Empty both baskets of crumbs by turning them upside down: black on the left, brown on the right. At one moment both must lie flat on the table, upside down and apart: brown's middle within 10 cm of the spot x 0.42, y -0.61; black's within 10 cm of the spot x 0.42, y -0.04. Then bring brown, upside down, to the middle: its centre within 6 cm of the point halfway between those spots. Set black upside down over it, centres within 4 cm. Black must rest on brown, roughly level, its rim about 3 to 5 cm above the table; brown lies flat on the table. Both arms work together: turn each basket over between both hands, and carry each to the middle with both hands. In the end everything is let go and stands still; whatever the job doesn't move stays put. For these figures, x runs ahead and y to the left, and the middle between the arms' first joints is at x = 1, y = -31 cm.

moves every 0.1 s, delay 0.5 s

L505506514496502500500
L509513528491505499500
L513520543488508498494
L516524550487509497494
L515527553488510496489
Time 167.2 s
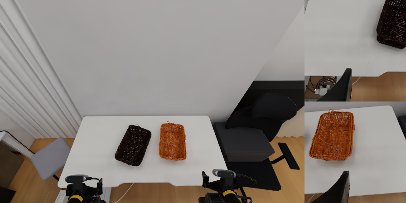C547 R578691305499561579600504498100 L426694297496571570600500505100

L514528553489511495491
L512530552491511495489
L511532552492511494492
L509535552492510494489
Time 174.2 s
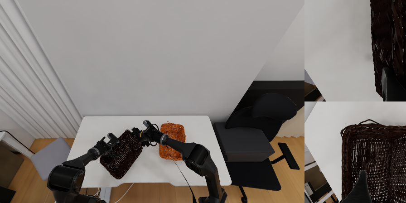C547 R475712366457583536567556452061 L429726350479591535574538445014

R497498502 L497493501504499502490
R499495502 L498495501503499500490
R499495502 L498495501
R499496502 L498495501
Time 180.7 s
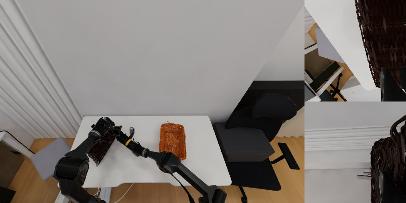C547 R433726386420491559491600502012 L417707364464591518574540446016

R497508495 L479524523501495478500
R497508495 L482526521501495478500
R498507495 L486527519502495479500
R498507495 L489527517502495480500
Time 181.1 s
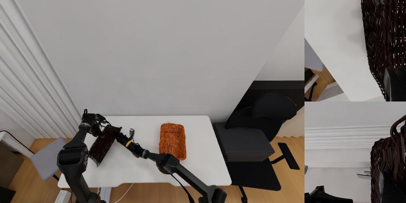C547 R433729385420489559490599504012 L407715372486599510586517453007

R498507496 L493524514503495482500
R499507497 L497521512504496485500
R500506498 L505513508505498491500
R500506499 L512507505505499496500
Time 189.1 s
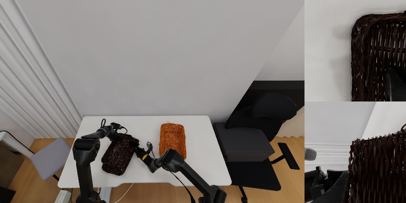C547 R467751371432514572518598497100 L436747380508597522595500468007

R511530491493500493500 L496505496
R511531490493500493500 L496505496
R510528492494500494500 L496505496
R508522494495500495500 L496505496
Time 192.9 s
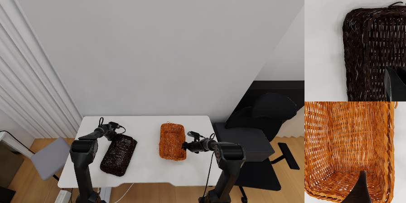C547 R564743362470590531594534492062 L433742378506598518595500468007

R496500498
R497500498
R498500499
hold
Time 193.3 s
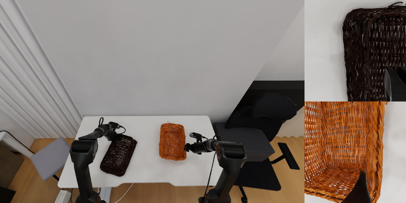C547 R567745360469590530594534495062 L433742378506598518595500468007

hold
hold
R496508503
R493515507
R493520510
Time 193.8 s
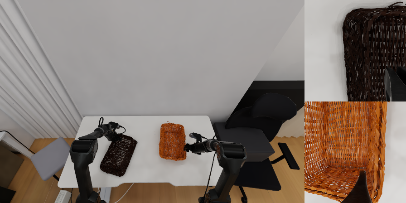C547 R567745360468590529594535495062 L433742378506598518595500468007

R493519514
R495517515504500499500
R496516515504500499500
R496514514503500499500
R497513513503500498500
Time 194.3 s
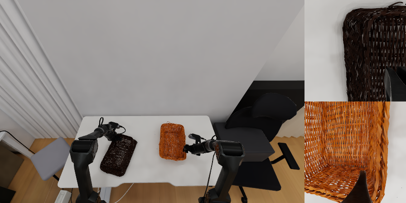C547 R565748359467591527593536494062 L433742378506598518595500468007

R499508511502500498460
R500503509502500498460
R501499508502500498460
R502498506502500498473
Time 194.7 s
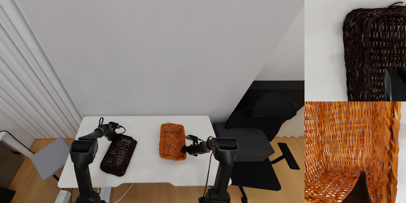C547 R563755361466590527593537494062 L433742378506598518595500468007

R502499506502500498488
R503499506502500498488
R502499505502500499488
R502499504
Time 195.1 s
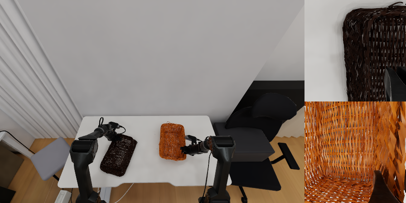C547 R562758363467590528593536494021 L433742378506598518595500468007

R502499503
R502499502
R501499502
hold
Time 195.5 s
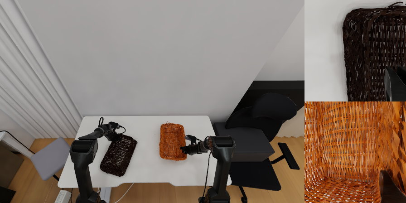C547 R562758363467590528593536495013 L433742378506598518595500468007

hold
hold
hold
R500496500500500499490 L509498501499498499506
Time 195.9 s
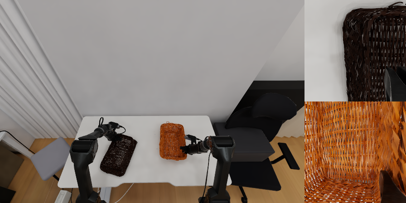C547 R562758364467590529593535496013 L433742378506598518595500468007

R500492499 L517495501499496497506
R501488500500500498490 L529492502499494496508
R500485500 L538490501498493495506
R498483499500500498490 L545488501497491494508
R497481499500499498490 L547487501497490494505
R496481498500498497490 L550487501497489493507
R497482497500497497490 L551488500497488493506
R499482497500495496490 L553488499497488493508
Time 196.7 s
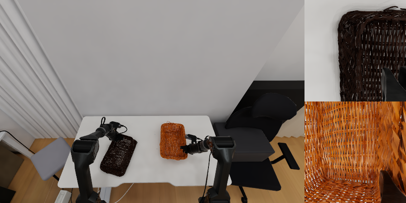C547 R563757364470591529594532495013 L438741378507598518596498474016

R500483496499494495490 L554490498497488493505
R500482494499492493490 L554491497496488493507
R500482492499491493490 L554491497496488493506
R500482490499489491490 L554491496496488493508
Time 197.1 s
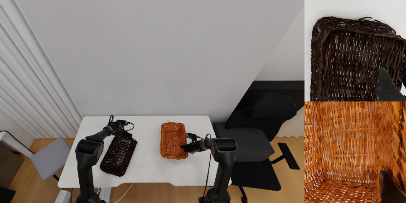C547 R563752364474592528596528496013 L453737379512598518599491485025

R501481489499487490490 L554491496497488493506
R502480489500487488490 L554491495497488493507
R503480489501486486490 L554491495497487493505
R503480489502486485490 L554490495497487493508
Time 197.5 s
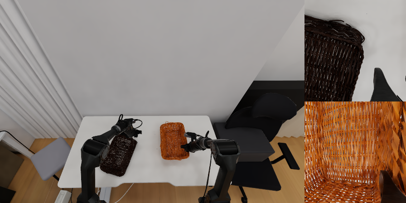C547 R564748362479594526598521503013 L471732380517597519598483500035

R503481489502487484490 L554490494497487493506
R503482488503488483490 L553490493498488493507
R503482486504488482490 L552491493498488493505
R504483486505488481490 L552491492499488492508
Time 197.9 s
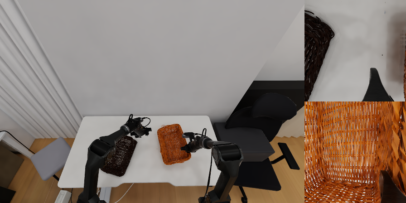C547 R564743359486597522598510518013 L489728380522595521596474514044

R504483487506488480490 L551491492499488492506
R503484488508488480490 L551490492499488492500
R502484489509488480490 L551490492499487492500
R502486490510490482490 L550491490500487491500
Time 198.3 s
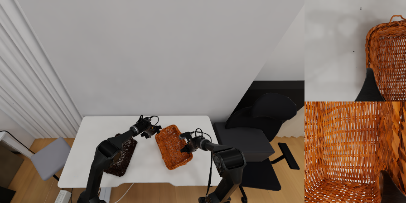C547 R564736356500597524593492535013 L506723379527593524590466529054

R503487492510492483490 L549491489500487491500
R504491495507496489490 L532496492500492494500
R506494497504499494490 L516500495499496498500
R506496498502501497490 L504503498
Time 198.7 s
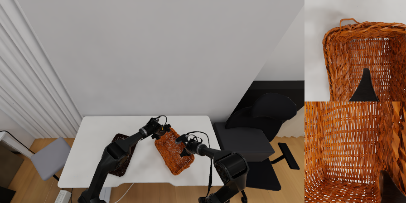C547 R563732352516593532582470549013 L524719377533590529580457541060

R506497498501502498490 L500504499
R507497498501502498490 L500504499
R506497498 L500504499
R505498499 L500503499
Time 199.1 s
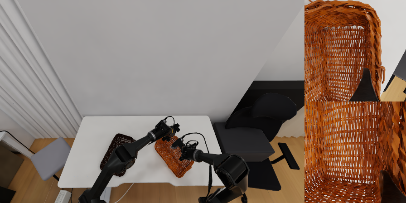C547 R561729350525587542570454554013 L538716375538586534570449551060

R503499499
hold
hold
hold
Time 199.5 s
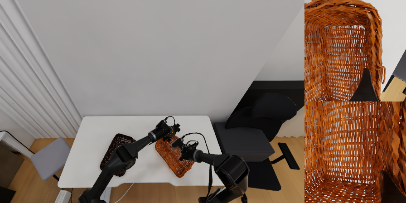C547 R562728350526587543570453554013 L538717375537586534569450552060

hold
L504511502
L506521505501501499500
L509527508
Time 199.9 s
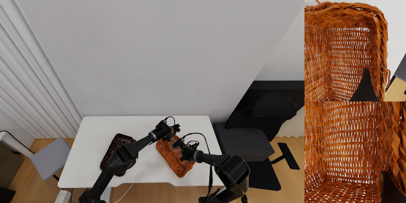C547 R563728350527586543570452553013 L538717375536587534570451552060

L510528510
L510525511
L509520512
L506509510502500498460
L503502507502500498460
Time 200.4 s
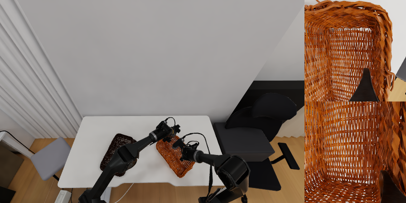C547 R563728350527586543570452553013 L539721375536587534570451552060

L501498506502500498460
L500497505501499499474
L498499504500500500487
L497501503501503502488
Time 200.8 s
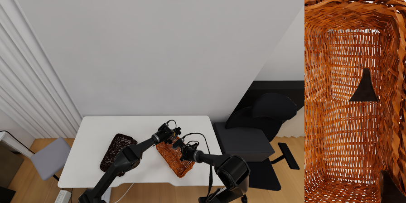C547 R563728350527586543570452553013 L542730377536587533571451551053

L497501502502503502488
L497501502502502502488
R506496505502498494490 L502499506504501497490
R511493510504498489490 L506497510506501491490
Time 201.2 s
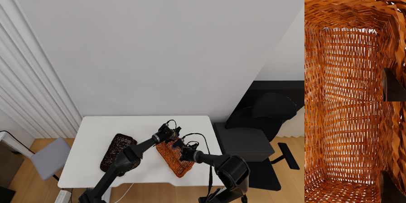C547 R563728349527586543571452552013 L543730378538586534568449553013

R516490515507497483490 L512494515509500485490
R518488518509497479490 L515493517510499482490
R520485520510496476490 L516491518511498481490
R520484520510496475490 L516490519511498480490
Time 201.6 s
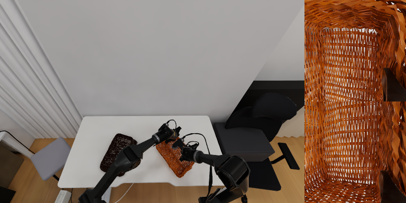C547 R563728350527586543571452552013 L543730378538586534567449553013

R521482520510496475490 L516489519511497480490
R521482520510496474490 L516490519512496479490
R520483519510495474490 L516491518511496479490
R520483518510495474490 L516491518511496479490
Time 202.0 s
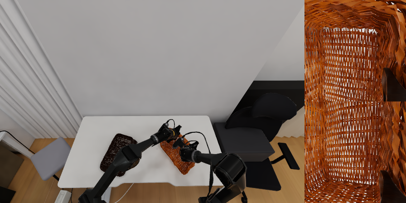C547 R567726354538578550561438549013 L548729382552575542556434549013

R518484516510495476490 L515491517511496480490
R517484515509495476490 L514492515510496481490
R511488509506496483532 L509495511507497488490
R507492503503498489532 L504498505504499494490
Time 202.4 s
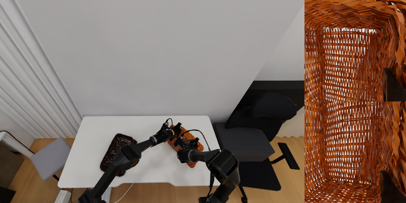C547 R573721360552560560542420543013 L553726388565555552536417543013

R504495500502500494524 L502500502
R504497498501501497505 L502497501499499496490
R504498498502501497500 L502495501499499496490
R504497498502501497500 L501494502499499496490
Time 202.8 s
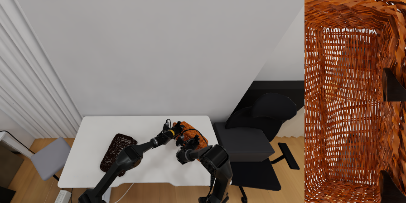C547 R578718366560541569521409536017 L558723394572535561516407534013

R503498498501502498500 L501495501499499496490
R497497492499502502500 L501496501499499497490
R491496488496503506500 L501497501
R483494482492503511500 L500497501
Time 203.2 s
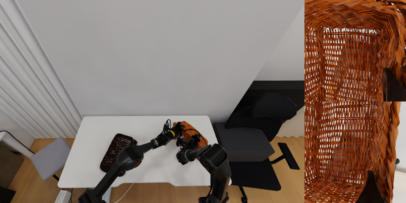C547 R578717367560537570515408536044 L558725394572533561516406531013

R476493479490503515500 L500497500
R476492483489503518500 L500498500
R480491488488504520500 L500498500
R483493495487504522494 L504497498504501496490
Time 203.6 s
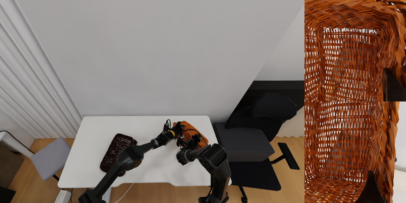C547 R578716366562536570514407535044 L558725395572532562514406532013

R484495501487504524494 L509494496509503494490
R490497509487505524491 L513494493514506491490
R494498514488505523494 L516496491516508490490
R499501520489505523491 L519496489517510488490
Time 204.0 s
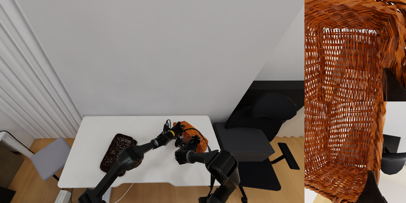C547 R574711360561549562526414543044 L558725395572532562515406531013

R502503524491504523494 L520494490517511488490
R506506529492504523491 L517494492514510488490
R509509532493504522494 L513498495510508489490
R512511534494504522491 L507505497506505492490
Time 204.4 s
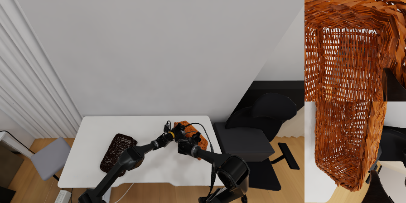C547 R573709359554570547547428551035 L560727394575523562513403521013

R513512535495504522494 L503510498503503495490
R515513536497504522492 L502508498
R518513537498504522494 L502506497
R520514536500504521493 L502505497
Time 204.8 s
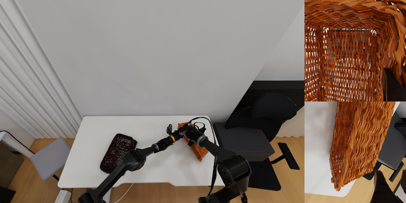C547 R578709364542586530567448554024 L566730392583505555504400503013

R522515535500504521500 L502505497
R522517532500504521500 L502505497
R522518531501504521500 L502505497
R519520529502504521500 L502505497
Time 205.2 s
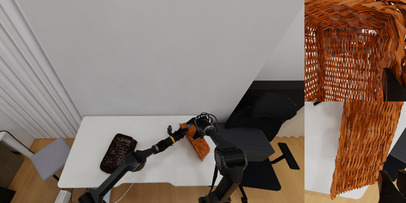C547 R585715372524596516581471552014 L566731392585497553496400500013

R517522528502504520500 L502505497
R514523525503504519500 L501505498
R512523523503504518500 L501505498
R508521520504504515500 L501504498
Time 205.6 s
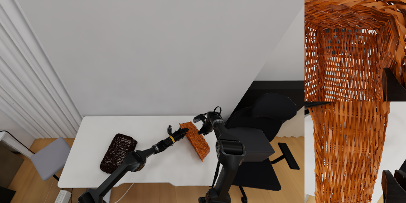C547 R594721379502600508588494547006 L567731392585497553496400500013

R505520517505504513500 L501504498
R496514513505503508500 L501504499
R490509509506502503500 L501504499
R492504509506502500500 L501503498
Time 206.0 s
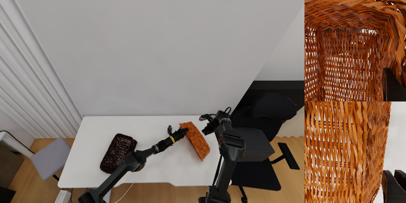C547 R599730384479598504589517542006 L567731392585497553496400500013

R496502510506501499500 L501503499
R500497514507501498500 L500504499
R501496514507501498500 L500503499
R501496514506501498500 L500503499
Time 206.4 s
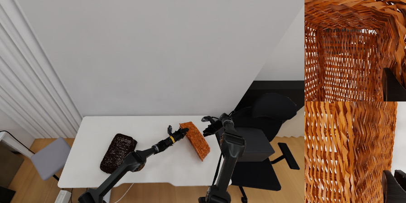C547 R599737385465594503587531538006 L567731392585496553496400499013

R502496514506502498500 L500503499
R501497511505501499500 L501503499
R501497509504501499500 L500503499
R501498505 L500502499
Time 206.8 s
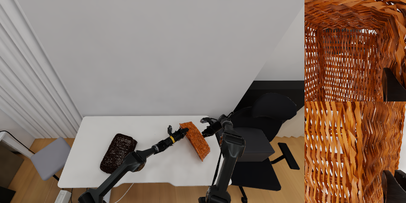C547 R597739384464593502587532538006 L567731392585496553496400499013

R501498502 L500503499
L500503500
L500502500
L500502500
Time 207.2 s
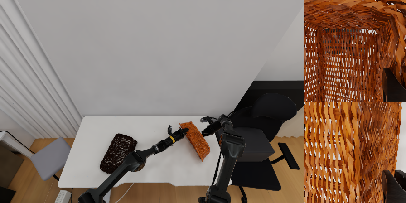C547 R598738386465593506587530539006 L567731392585496553496400499013

L500502500
L500502500
L500502500
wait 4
R495498498500502500500 L495504498499500501509
R490495497500503500500 L490507496499500502500
R484496496500503500500 L485510494
R481499496499503501500 L482509495499499501500
R479502498499502500500 L479504498499499500514
R480505499 L478505499498498501511
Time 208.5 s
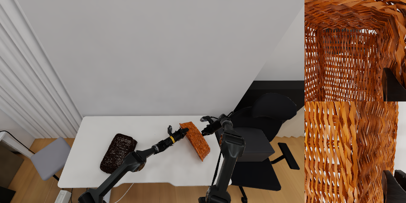C547 R598738387466594508588529539006 L567731392585497552496400499013

R481508501500502497500 L478501501497498500518
R482511503500502496500 L479495503497498498513
R483512504500502496500 L481485505499496495522
R484512503500502496500 L484474508501495492516
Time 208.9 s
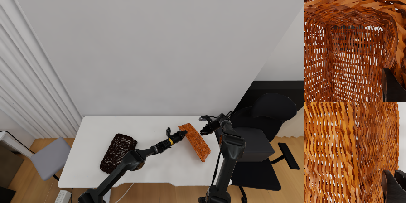C547 R594735387466594510588528538006 L563734388586500551501400499017

R485514501499502495500 L485471508501493491522
R485515500499502495500 L485468510501492490516
R485516499500501495500 L486467510501492490522
R485517497499501496500 L488467510502492489515
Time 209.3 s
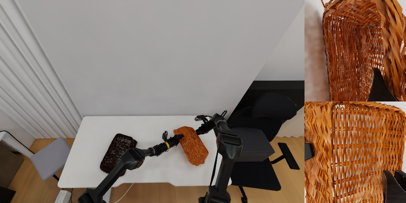C547 R587736389469594512589525539006 L557744384585512551512401503042

R485519496499501496500 L489468510502492489519
R486520495499502497500 L489470510502492489513
R486523492499502497500 L490472511502493490512
R486525490499501497500 L491472512502493490507
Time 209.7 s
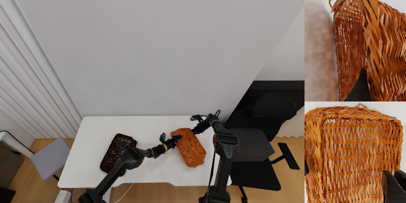C547 R582738391473595514590520538006 L552746382583516554516401504071

R492520491498501497500 L493470513502494489500
R497515493498501498500 L496467513502495488500
R500511494 L498465514502496488500
R502510494 L499464514502496488500
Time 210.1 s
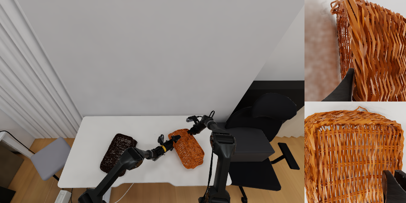C547 R576742391477596515591516539006 L549748380580517558518402505095

R501510493 L499465514502496488500
R501510493 L499465513502496488500
R501508494 L499471512502497490500
R501505497 L499480509501498493500
